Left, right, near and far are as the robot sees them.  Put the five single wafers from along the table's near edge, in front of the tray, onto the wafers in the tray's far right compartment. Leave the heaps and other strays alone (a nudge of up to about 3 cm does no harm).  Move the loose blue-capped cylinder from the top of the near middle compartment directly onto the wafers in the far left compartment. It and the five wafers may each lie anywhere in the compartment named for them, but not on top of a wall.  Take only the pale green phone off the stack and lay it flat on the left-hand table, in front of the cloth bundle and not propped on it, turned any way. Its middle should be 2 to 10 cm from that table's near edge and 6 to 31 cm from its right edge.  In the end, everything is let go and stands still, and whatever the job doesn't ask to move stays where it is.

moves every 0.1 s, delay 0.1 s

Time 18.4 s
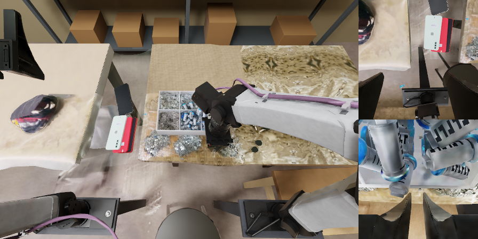C564 R531641288502600503600498506016 L416566309501588548600500498087

R502507499500496499500
R502507498499496499500
R502508498500497499500
R502507498500497499500
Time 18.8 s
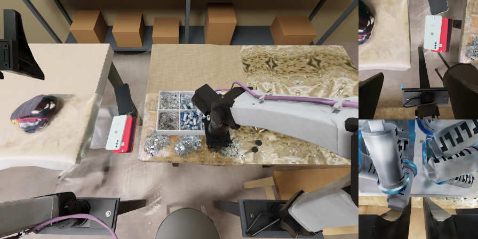C564 R531643288502600502600498507016 L416566309501588548600500498087

R500500500500500500500
hold
R500499500
R500498500
R500497500
R500496500
R500496500
R500498501500500500484
R500500501501500500484
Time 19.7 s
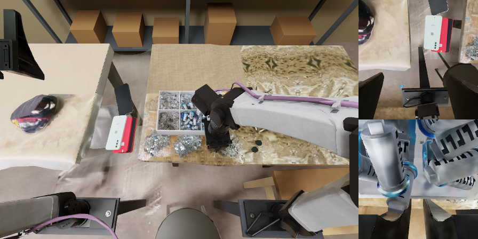C564 R531643288502600502600498507016 L416566309501588548600500498087

R500500501501500500495
hold
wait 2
R500486500
R500473500501499501497
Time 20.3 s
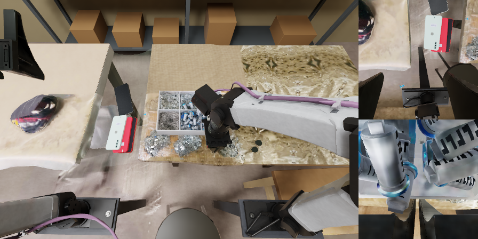C564 R531643288502600502600498507004 L416566309501588548600500498087

R498452507504499502497
R491432520509498506497
R487432543512498508497
R489442557512497508497
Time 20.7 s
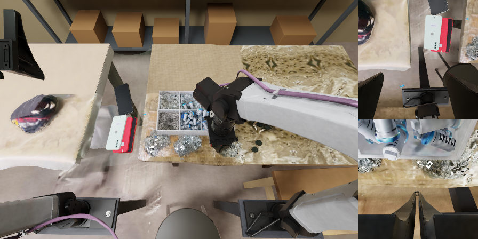C564 R533634285505600499600495507004 L416566309501588548600500498087

R495465559509497505497
R499484555506496502497
R501495549503496501497
R502495534502496501497
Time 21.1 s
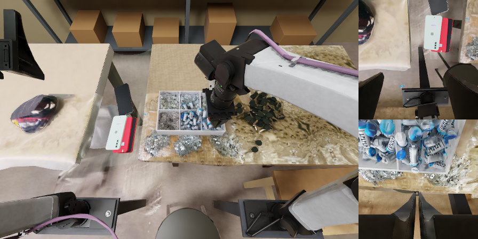C564 R529621304498600509600501507003 L416566309501588548600500498087

R501493536503496501497
R500492541504496502497
R499493550504497502497
R502494536503498502497
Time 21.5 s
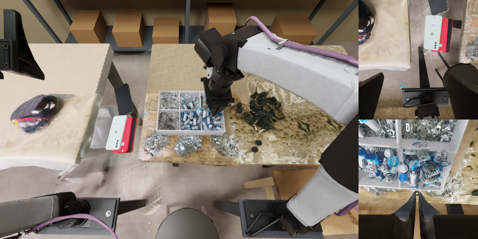C564 R528621315498599510600501509003 L416566309501588548600500498087

R501495536503497502497
R500495540503497502497
R499496549504497503497
R501498535503497502497
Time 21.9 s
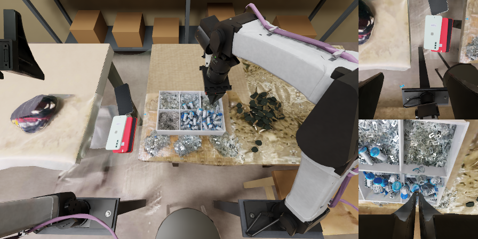C564 R528621326497599512600502510003 L416566309501588548600500498087

R502508523502497502497
R501515516502497502497
R500519517502498502497
R503522511
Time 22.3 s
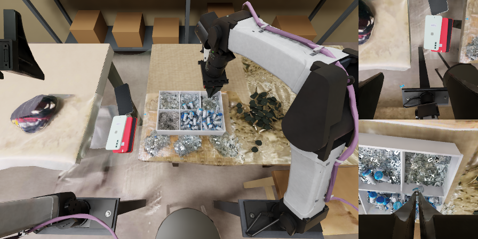C564 R527624333496599515599502511003 L416566309501588548600500498087

R505521507
R506519504497498501497
R505515503
R505513501
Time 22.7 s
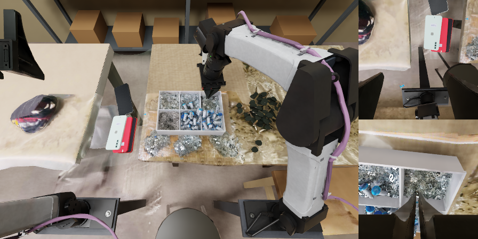C564 R527630336496599516599502511003 L416566309501588548600500498087

R504513501
R504513500
R504513500
R504512500
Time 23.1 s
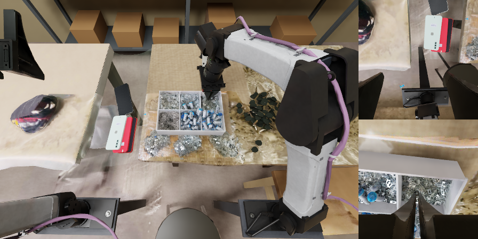C564 R527633336496599516599502511003 L416566309501588548600500498087

R504509501
R504506501
R504505501
R504504501
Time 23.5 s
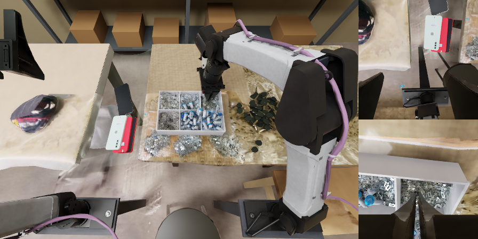C564 R527635336496599516599502511003 L416566309501588548600500498087

R503504501
R503504502
R503504502
R503504502
R503504502
R503503502
R503502502
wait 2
